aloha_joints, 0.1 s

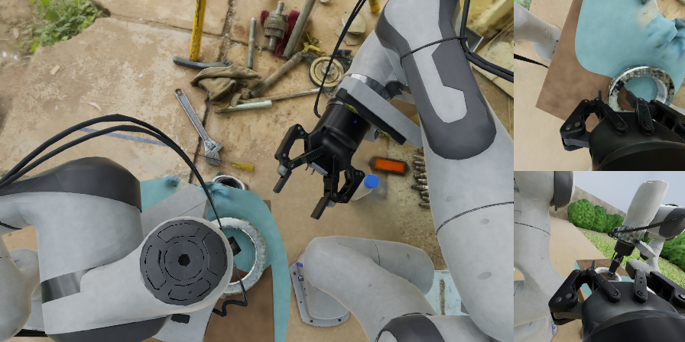R joints -7 -35 2 -143 50 37 29, 95 -186 507, -83 54 -12, 50 83 26, 71. L joints -58 -33 -25 -131 -14 98 71, 1 -35 379, -1 2 -100, 51 -86 -2, 60. Camera -7 -73 1016, 28 -10 -95, -2 -100 10
[-1.013, -0.568, -0.438, -2.280, -0.244, 1.716, 1.235, 0.68, -0.119, -0.605, 0.034, -2.491, 0.865, 0.637, 0.514, 0.81]

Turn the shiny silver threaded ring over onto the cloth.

[-1.019, -0.577, -0.445, -2.308, -0.249, 1.756, 1.239, 0.23, -0.119, -0.605, 0.034, -2.491, 0.865, 0.637, 0.514, 0.80]
